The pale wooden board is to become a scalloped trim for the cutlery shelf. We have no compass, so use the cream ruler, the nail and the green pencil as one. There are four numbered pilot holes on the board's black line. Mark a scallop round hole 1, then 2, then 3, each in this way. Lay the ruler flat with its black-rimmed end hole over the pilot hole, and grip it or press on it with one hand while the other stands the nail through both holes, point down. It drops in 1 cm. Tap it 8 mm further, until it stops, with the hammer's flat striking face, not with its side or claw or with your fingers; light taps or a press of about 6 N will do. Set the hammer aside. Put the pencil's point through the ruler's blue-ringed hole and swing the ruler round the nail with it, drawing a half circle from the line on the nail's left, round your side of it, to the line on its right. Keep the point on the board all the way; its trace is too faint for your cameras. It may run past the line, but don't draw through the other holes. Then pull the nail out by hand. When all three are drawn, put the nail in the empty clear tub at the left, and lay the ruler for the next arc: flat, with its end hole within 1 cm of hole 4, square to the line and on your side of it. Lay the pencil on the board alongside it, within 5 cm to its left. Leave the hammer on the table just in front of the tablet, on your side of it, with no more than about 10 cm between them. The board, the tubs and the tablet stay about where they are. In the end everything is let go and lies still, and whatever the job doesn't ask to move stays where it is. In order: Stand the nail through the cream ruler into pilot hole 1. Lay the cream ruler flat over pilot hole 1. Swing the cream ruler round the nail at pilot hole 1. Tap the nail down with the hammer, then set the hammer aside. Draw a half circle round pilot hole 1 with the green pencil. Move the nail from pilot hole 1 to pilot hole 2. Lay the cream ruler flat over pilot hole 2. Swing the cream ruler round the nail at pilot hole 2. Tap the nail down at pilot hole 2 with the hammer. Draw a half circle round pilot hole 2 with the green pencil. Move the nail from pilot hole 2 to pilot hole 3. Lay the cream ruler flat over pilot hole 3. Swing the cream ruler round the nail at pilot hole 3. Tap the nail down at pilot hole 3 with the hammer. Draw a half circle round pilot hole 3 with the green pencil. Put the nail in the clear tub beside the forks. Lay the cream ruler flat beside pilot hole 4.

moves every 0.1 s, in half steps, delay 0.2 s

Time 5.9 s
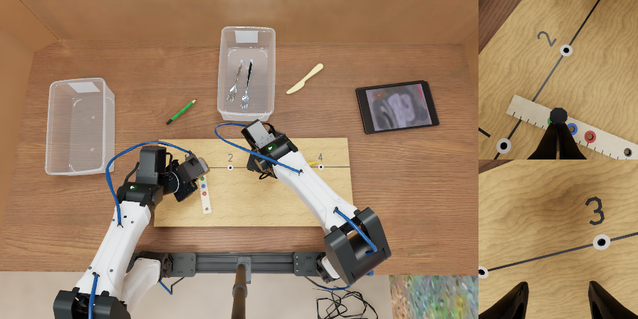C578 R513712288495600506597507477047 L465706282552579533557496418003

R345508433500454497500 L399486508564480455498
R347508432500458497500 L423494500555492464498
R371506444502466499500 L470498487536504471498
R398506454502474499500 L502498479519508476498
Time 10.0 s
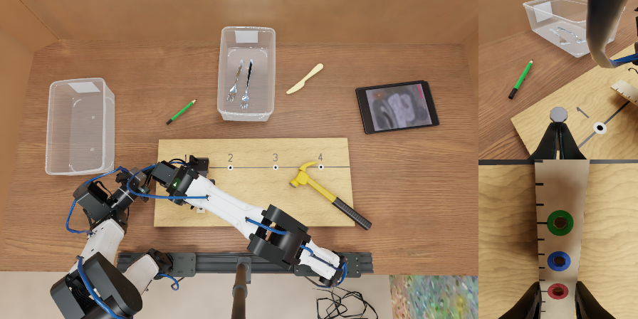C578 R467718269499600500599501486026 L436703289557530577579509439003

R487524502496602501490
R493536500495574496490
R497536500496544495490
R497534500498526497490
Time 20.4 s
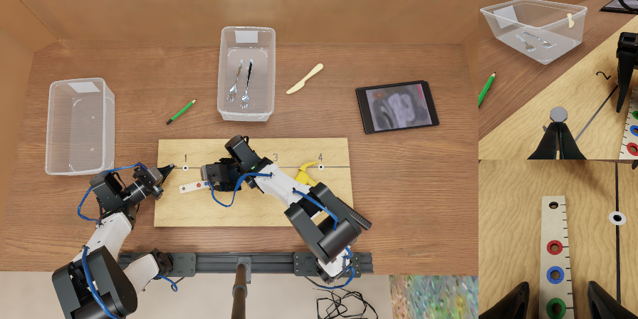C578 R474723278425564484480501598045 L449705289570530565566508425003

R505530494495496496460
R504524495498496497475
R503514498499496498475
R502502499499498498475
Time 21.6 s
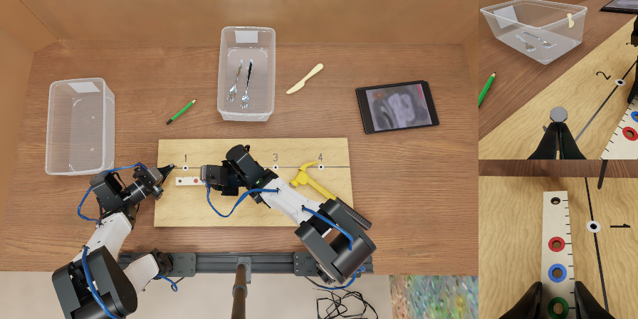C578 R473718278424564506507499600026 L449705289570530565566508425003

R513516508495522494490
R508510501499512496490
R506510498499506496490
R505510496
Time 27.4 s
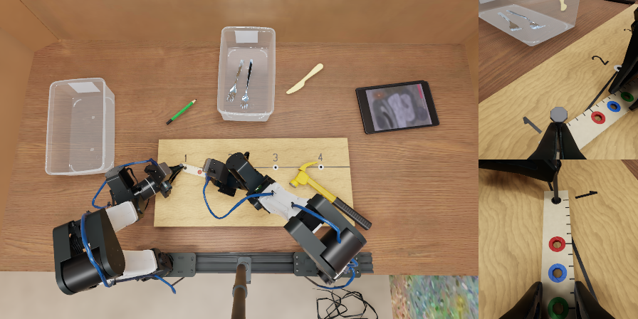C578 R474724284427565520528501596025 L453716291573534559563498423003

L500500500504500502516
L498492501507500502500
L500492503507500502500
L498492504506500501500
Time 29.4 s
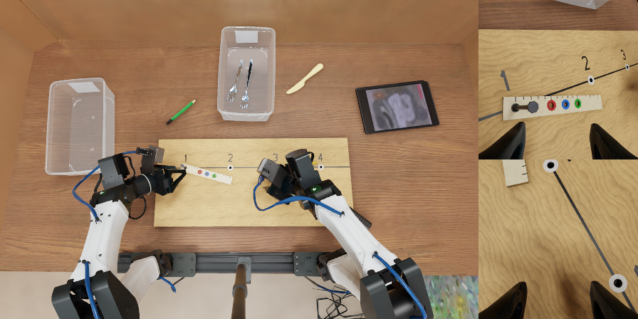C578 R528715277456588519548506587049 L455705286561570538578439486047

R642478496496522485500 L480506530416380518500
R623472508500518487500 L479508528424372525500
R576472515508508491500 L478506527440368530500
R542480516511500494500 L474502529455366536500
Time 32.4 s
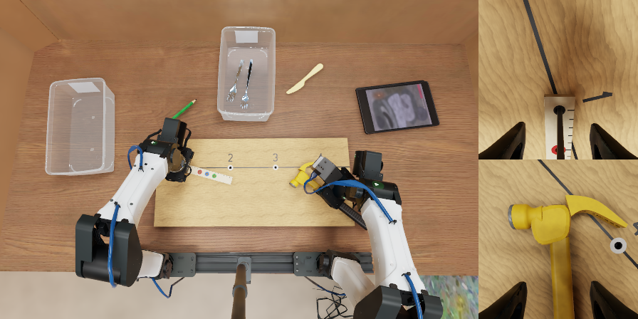C578 R560711274470594519566506575049 L453720291501600503526497597048

L495532496491498502500
L495530496493498500500
L494526495493498500500
L495524494496500501472
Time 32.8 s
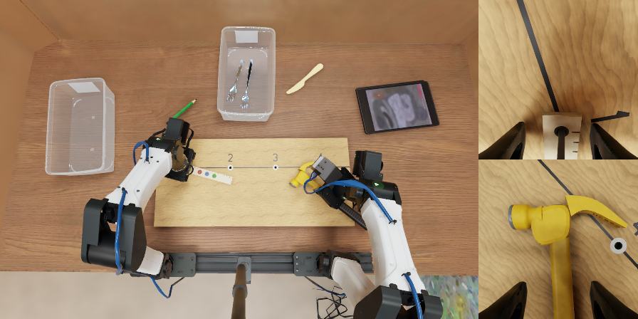C578 R560711274470594519566506575049 L453725291501600498526502597048

L495520496496500501472
L492514489496502501487
L495508494500504500495
L495508494500532500495
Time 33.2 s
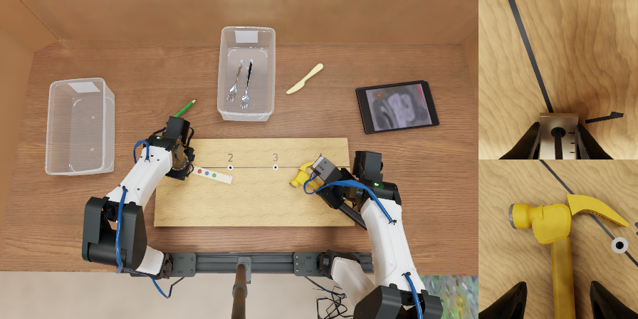C578 R560712274470594518566507575049 L453725292500600499526501597025

L495506494500558500495
L495506494500600500505
L496506495500632500500
L495506496500654500500
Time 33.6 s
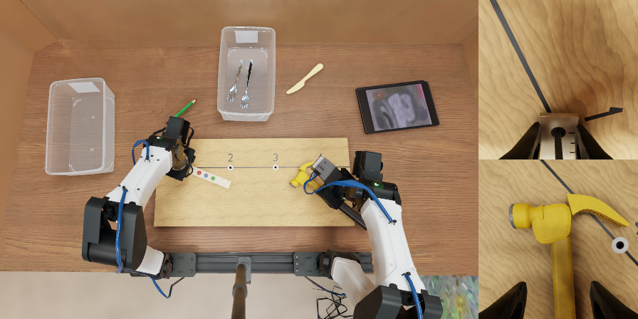C578 R560712274470594518566507575049 L453725291500600498546501589025

L495506496500666500500
L495504496502672499500
L496504495502676499500
L498504497502676499500
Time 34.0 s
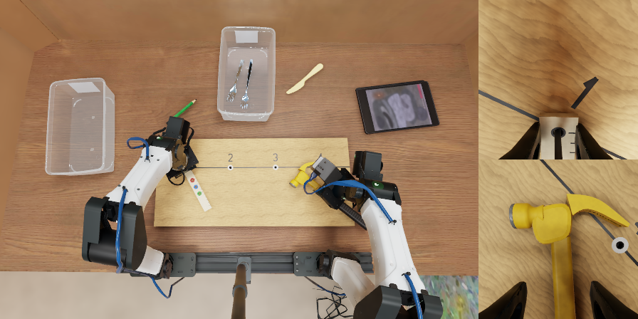C578 R560712274470594518566507575049 L453725291499600498595501532025

L498504497502676499500
L498504497500676497500
L498502497500676497500
L498502497502678499500
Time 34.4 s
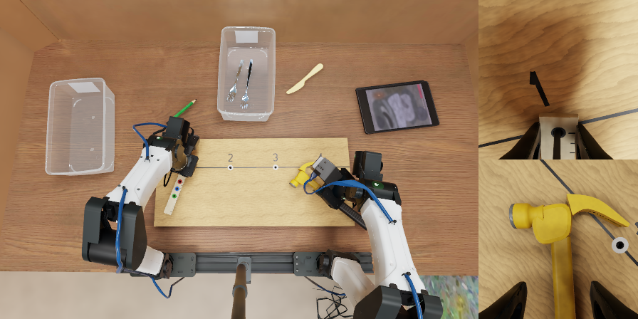C578 R560712274470594518566507575049 L453725290499600498591500459025

L499502498502678499500
L498502497502658499500
L496502498502640499500
L497500500502600499500
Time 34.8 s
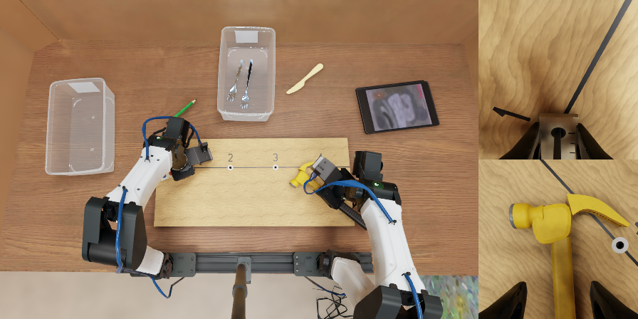C578 R560712274470594518566507575049 L452725290498600498519499402025

L497498500502566499500
L498492501505536496514
L498484504508520497509
L500450503516510495500
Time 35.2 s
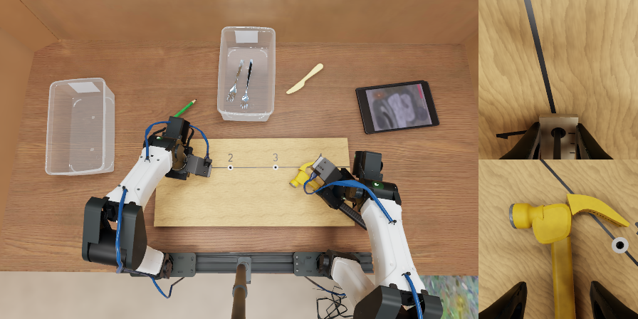C578 R560712274470594518566507575049 L452725290498600499479498402031

L500416503524504492500
L496390525534488482500
L493386545537472472500
L495424596533442450500
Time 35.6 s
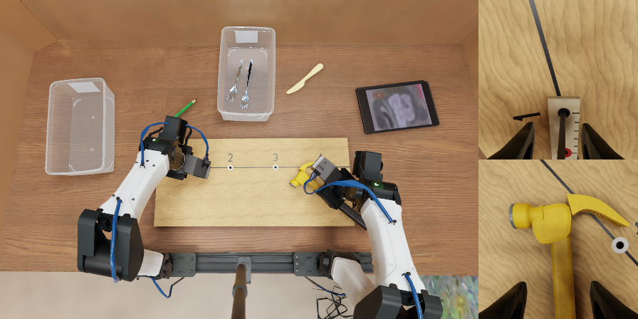C578 R560712274470594518566507575049 L452715292500600509476509403035

L496460635527420432500
L498504661515412414500
L504538662504412402500
L510556650497422395500
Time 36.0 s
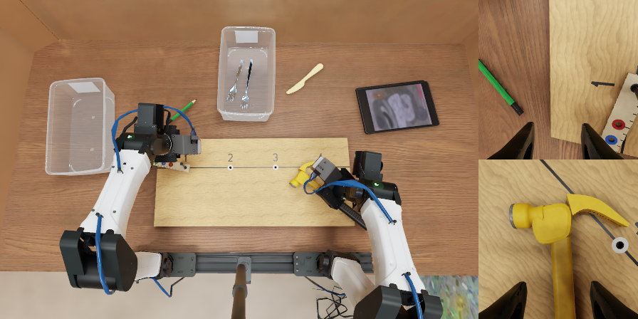C578 R560712274470594518566507575049 L448707315516593533515531406035

L515556641495432394500
L517540602495450409500
L517528567492466426500
L517504530493482450500
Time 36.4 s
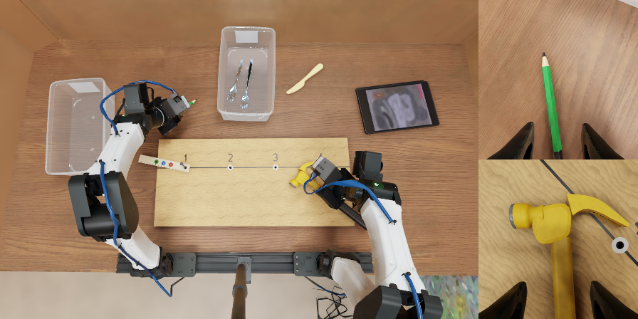C578 R560712274470594518566507575049 L447720341539579548560517422035

L514488515498492467500
L506484505500498480500
L502486506502500486500
L499488506503500488500
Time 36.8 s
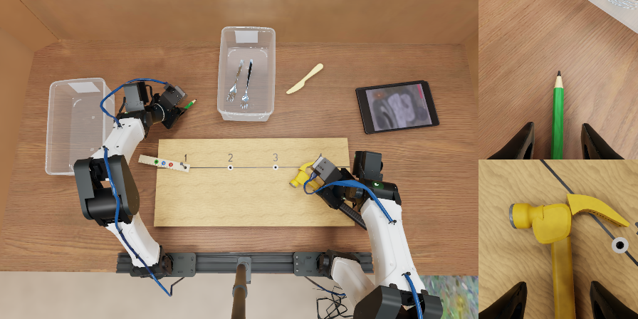C578 R560712274470594518566507575049 L449722344548573549569504427035

L498492501502500489500
L498496501501502492500
hold
hold
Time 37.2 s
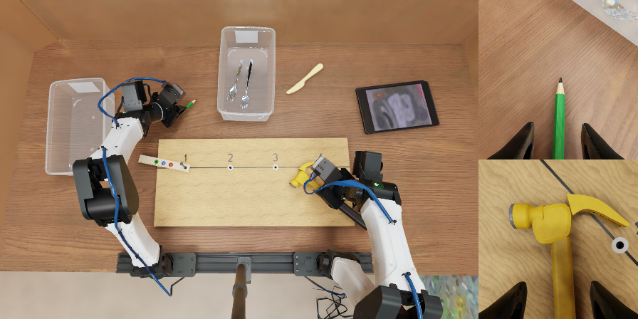C578 R560712274470594518566507575049 L449720345550571549569502428035

hold
hold
hold
hold
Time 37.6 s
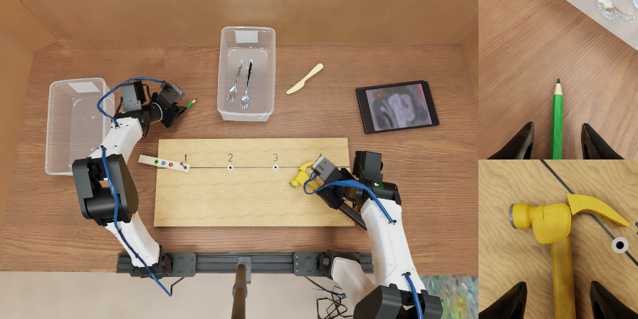C578 R560712274470594518566507575049 L450720344552570549568500427035

R500508500496498501500 L504510502
R500518500493496500500 L508518504
R503540500487492500500 L512538506
R504558499482490499500 L514556505
R502562496480490500500 L512566496493502500500
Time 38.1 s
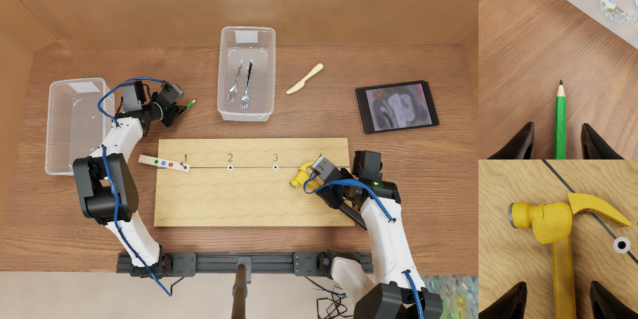C578 R560713274470594517566508575049 L449721346552569550568501427035

R504556495482490499500 L513568488488502501500
R504544492484492499500 L514556485488502501500
R503536490486494498500 L513544488491502502500
R503528490489494498500 L511546484490502503465
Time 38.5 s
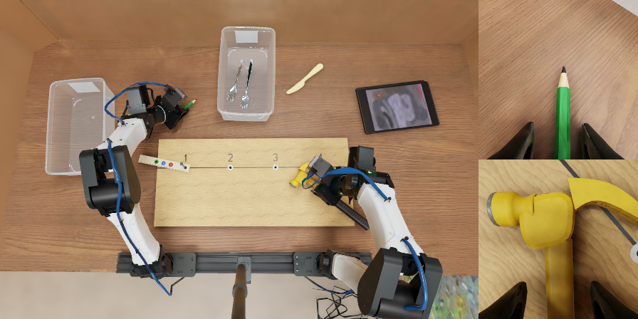C578 R560722274468594506563517576049 L450730346553570549568499427035

R503524490489496498500 L511548482488500504465
R503524490490496497460 L505542484489498506490
R503522490490496497460 L502538486490498507491
R500516487492496499473 L502528489493498508491
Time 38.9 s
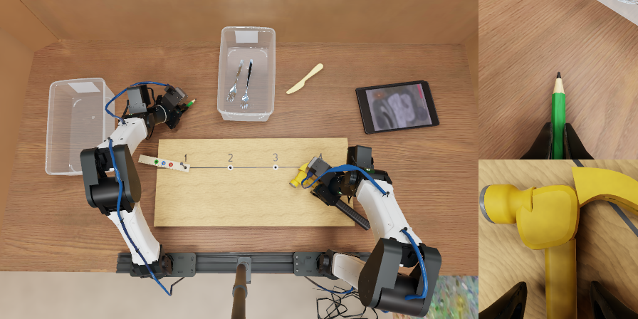C578 R560724275468594506563517576028 L451730347555568548567498426009

R503514490492496496479 L501516492496498508491
R503510490493496498478 L500498493497498510491
R504508492495496496478 L500480493497498510491
R502484493495496496490 L484450475500502510491
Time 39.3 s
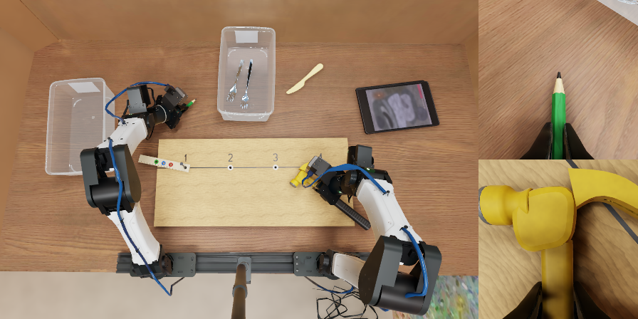C578 R560724275467594505562518576022 L451730347555568548567498426009

R502462493495496496490 L468418457503506510491
R492418493500490497490 L445390426512518513491
R487380510512486496490 L423376403520526513491
R458350531541470502490 L415380383524534512491
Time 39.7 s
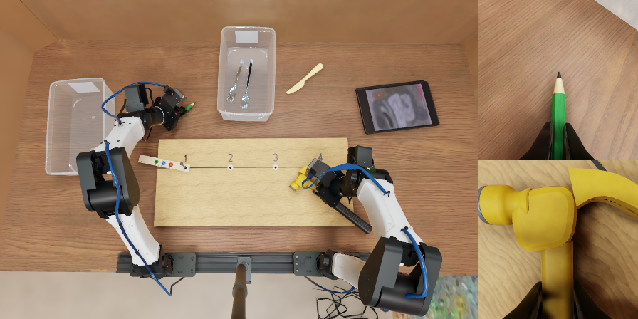C578 R559722270466594498562524575022 L449726341555572543566494425010

R432340536562456509490 L421390374527542512491
R392352533574434519490 L433400373527546512491
R365362536580420527490 L437402382530548513491
R340378542584410535490 L453416417532542513491
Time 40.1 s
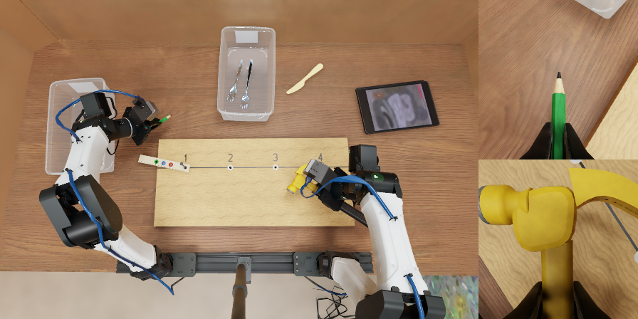C578 R551700270464593511545507589022 L431707319558573536556496417010

R330382550586406538490 L464426452536536515491
R321392548586406541490 L484446479531526512491
R320400542584406542490 L500462490524518509491
R317418542582408543490 L506470498518510507491
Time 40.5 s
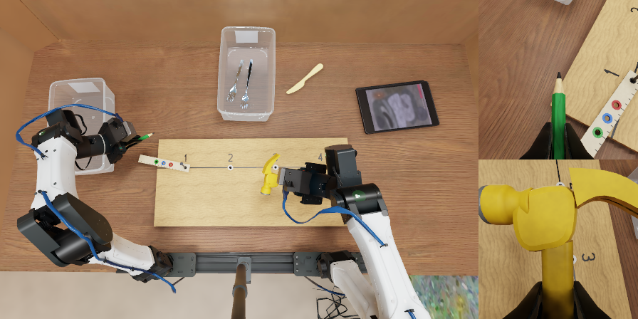C578 R526687279441576527502468595022 L423699307562572532542504410010

R319438535578410541490 L506470495511506504491
R322452536580416540490 L506472495510504503491
R325462533581418542490 L506472495510502503491
R328472541583424541490 L505476496507502502491
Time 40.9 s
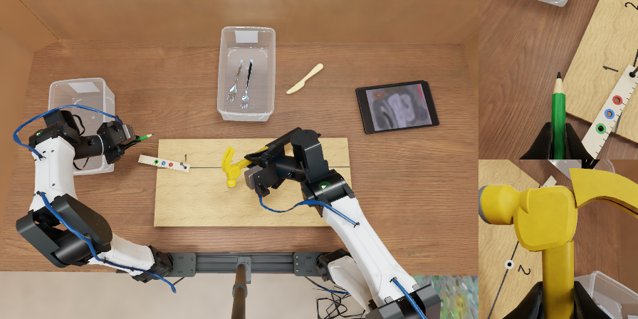C578 R496680290415548523477428565022 L423698307562571533539509408010

R331474548585428544490 L505486496
R342478553576440538490 L505500496
R355486553564450532490 L503504498
R389482538545464524490 L503504498
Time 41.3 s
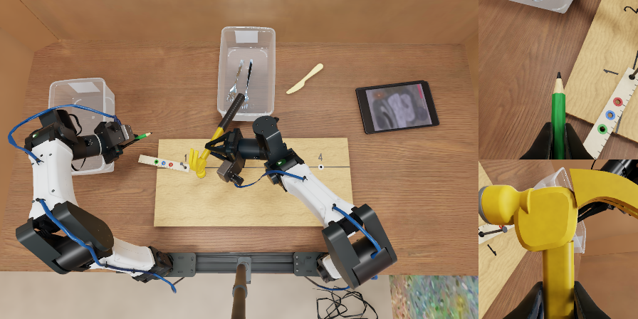C578 R470686301403524506478406526022 L423694307561571535538513408010

R419470528534474519490 L503504498
R451450511526482515490 L502504499
R466436508526488515490 L502504499
R475432504525490514490 L500504497
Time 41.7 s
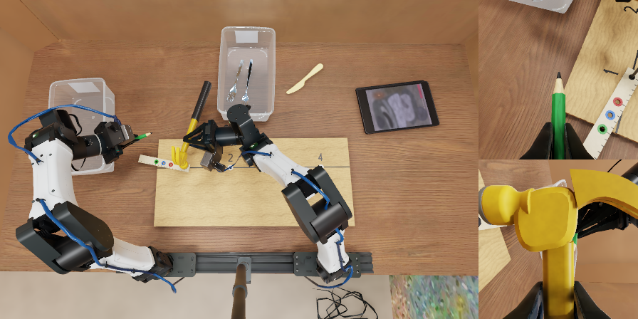C578 R457694306402520496480403515022 L423694307561571535538513408010

R477438502522490513490
R477440502522492513490
R477440502522492513490
R480448503518494511490
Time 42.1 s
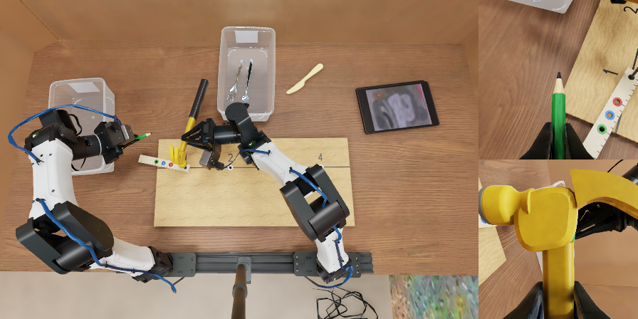C578 R457692306402519495481403512022 L423694307561571535538513408010

R488464501513496508490
R496480501508498504490
R498490501
R500492503
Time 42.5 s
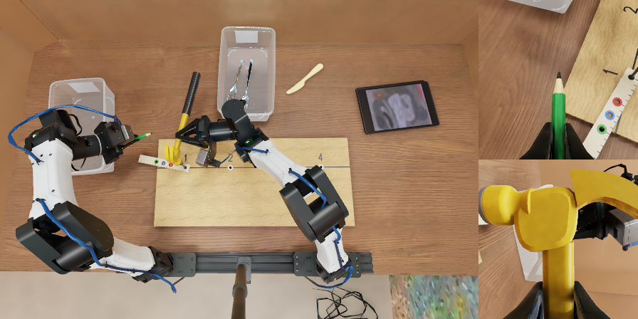C578 R454686306401515493485401504022 L423694307561571535538513408010

R500492503
R500494503
R500494503
R501494502
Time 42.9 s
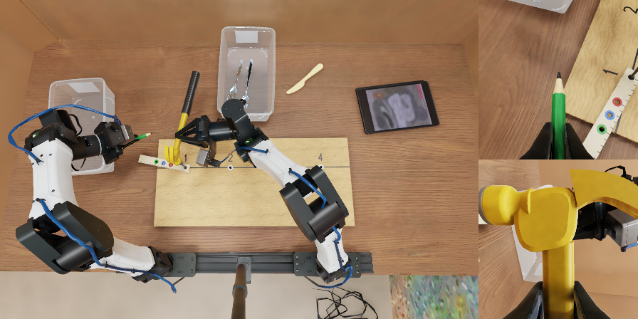C578 R454686307401514493485401503022 L423694307561571535538513408010

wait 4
R502510503
R505522506
R503550508499498498490
R503582508494496495490
R504604505491496492490
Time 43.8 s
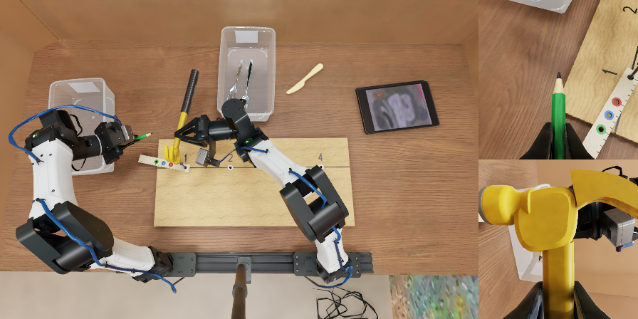C578 R454685307401513493487401501022 L424695307561571535538512408010

R504610502490496490490
R508596501490500490490
R510586500493502490490
R513584500492502489490
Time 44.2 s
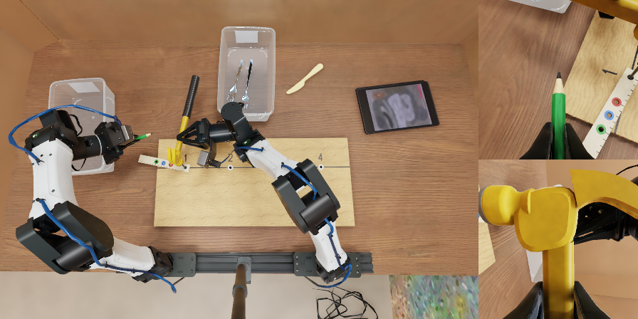C578 R453697307402516491484401503022 L424695307561571535538512408010

R514594499489504486490
R516602498486506485490
R519604498486506485490
R519612498487508482490
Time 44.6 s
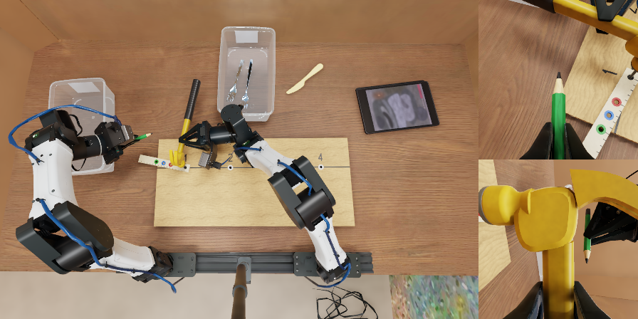C578 R453701307402517491483402503022 L424695307561571535538512408010

R520624497484508479490
R520612497484508482490
R519598496486506485490
R515552496491504492490
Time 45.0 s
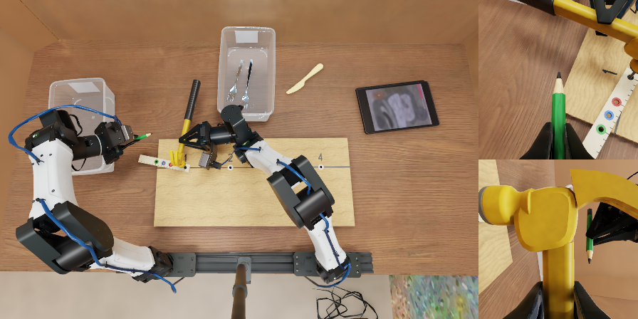C578 R453702307402517491483402503022 L424695307561571535538512408010

R510510497493500498490
R516466498496500501490
R520420497497500502490
R559384499497508502490 L506504495493504510491
R594352499499516506490 L514506492487510522491
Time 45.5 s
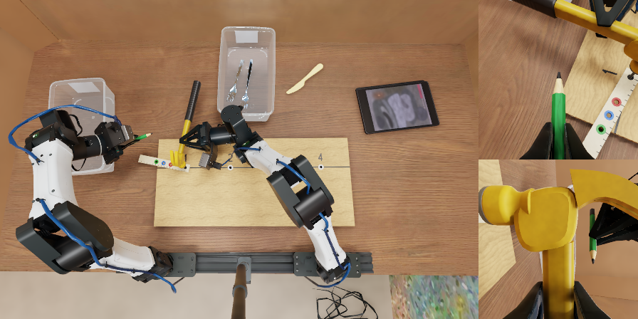C578 R454702307402519490481402506022 L424695307561571535538512408010

R643364501484534502490 L520510483472522553491
R672402499463546498490 L523508480464532579491
R689456499430564493490 L514502482471540604491
R691492502405578493490 L500502480477542620491
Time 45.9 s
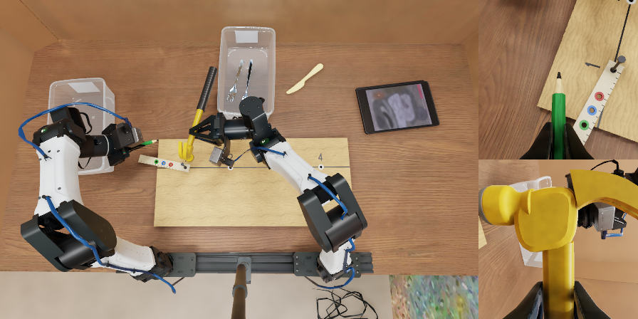C578 R468679308401516501485401506022 L428698303555581519528504404010

R694510505393590500490 L489496476490544630491
R696510508390598507490 L483484478505546634491
R697518510393606517490 L479482476519546633491
R696526508398610524490 L479482478531546632491
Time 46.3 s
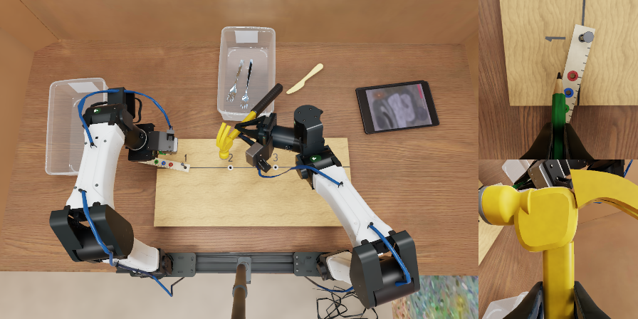C578 R505672308411529535496418557022 L437702297499600495493495400010

R695542507402614533490 L478482484540540620491
R695552504404618539490 L478476491548538611491
R696560501411622544490 L474484502544526582491
R694562500417624549490 L476492508537516560491
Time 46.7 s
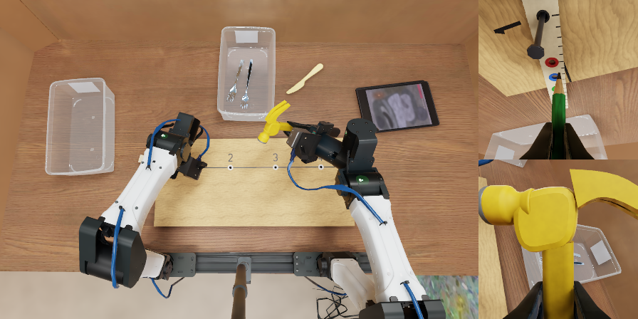C578 R537671308437544564545453576022 L440707291446583515465495407010

R697558503427628552490 L478494514529504536491
R700552503433630555490 L485498514520502523491
R702544506443634555490 L490496513514500515491
R704554505447636557490 L494494509508500511491
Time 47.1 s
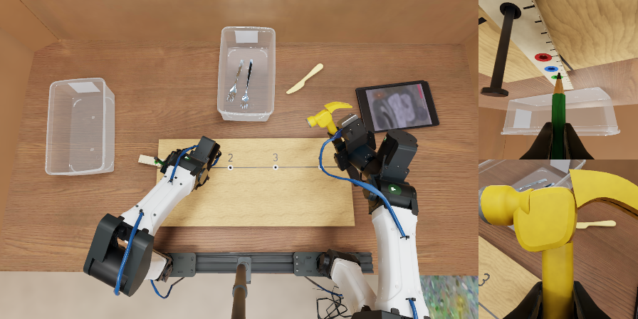C578 R564678307468561573587488548022 L438710291433568528459497409010

R702572499450636557490 L497490510509500508491
R701584495455636556490 L497488510509500508491
R697592490461636552490 L497490510509500508491
R694596485466636548490 L498490511509500508491
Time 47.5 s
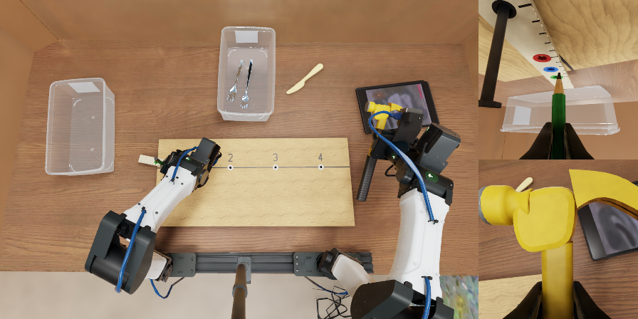C578 R600684309502576565595518476022 L437710291431566529459497409010

R686606481470634543490 L499492508508500507491
R682616479473632538490 L499492506505500504491
R666628476477620530490 L501494504
R651638472479606526490 L501496502
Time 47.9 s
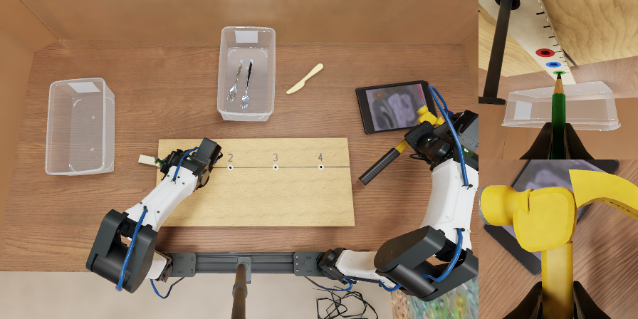C578 R631697310521587544558525422022 L437709292429563531459499409010

R612620469484578519490
R580596470488556514490
R542560473492536509490
R521536482494524505490
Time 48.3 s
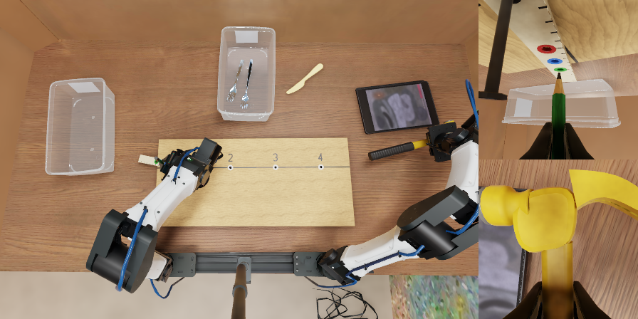C578 R651713309527592528520523405022 L437709292428562531459499409010

R510528483494518505490
R506530481494514505490
R504532482494514505490
R503534480492512506490
